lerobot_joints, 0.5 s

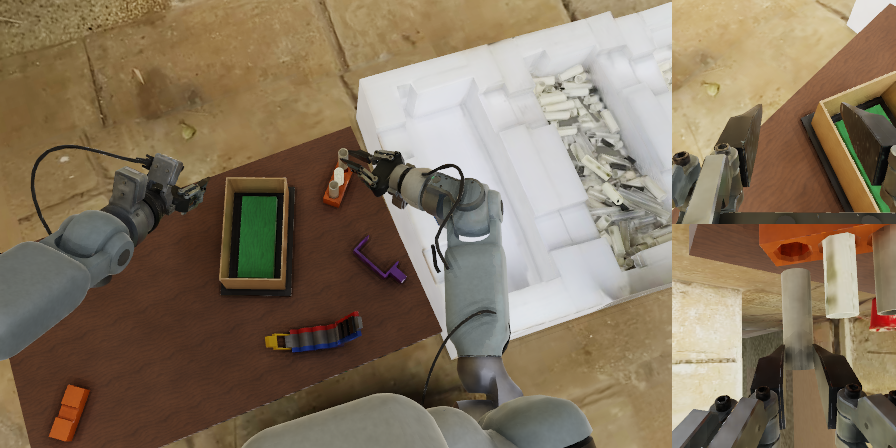R joints -57 88 47 88 159 17 59, 583 -176 268, 71 55 -43, -61 79 -1, 19. L joints 134 48 -68 -97 -104 4 -4, 596 114 352, 54 -46 -71, -65 -76 1, 52. Camera 98 -5 1447, 29 -9 -95, -29 -96 0
{"right_j1.pos": -56.8, "right_j2.pos": 87.9, "right_j3.pos": 47.3, "right_j4.pos": 87.7, "right_j5.pos": 158.7, "right_j6.pos": 16.9, "right_j7.pos": 58.7, "right_grip.pos": 18, "left_j1.pos": 134.5, "left_j2.pos": 47.8, "left_j3.pos": -67.5, "left_j4.pos": -97.3, "left_j5.pos": -103.9, "left_j6.pos": 4.0, "left_j7.pos": -3.6, "left_grip.pos": 51}

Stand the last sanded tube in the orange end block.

{"right_j1.pos": -56.7, "right_j2.pos": 87.9, "right_j3.pos": 47.9, "right_j4.pos": 87.0, "right_j5.pos": 159.3, "right_j6.pos": 16.8, "right_j7.pos": 58.9, "right_grip.pos": 0, "left_j1.pos": 134.5, "left_j2.pos": 47.8, "left_j3.pos": -67.5, "left_j4.pos": -97.3, "left_j5.pos": -103.9, "left_j6.pos": 4.0, "left_j7.pos": -3.6, "left_grip.pos": 51}
